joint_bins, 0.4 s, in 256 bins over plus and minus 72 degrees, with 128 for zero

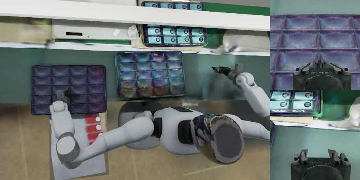R joints -5 -9 -54 114 97 -39 14, 403 -459 157, 47 4 -88, 6 -100 -1, 61. L joints -2 21 92 -84 -78 9 21, 235 677 27, 47 1 -88, 2 -100 1, 9. Camera 124 387 1376, 8 -16 -98, -1 -99 15

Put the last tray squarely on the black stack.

128 128 128 128 128 128 128 154 132 141 107 118 134 145 135 0
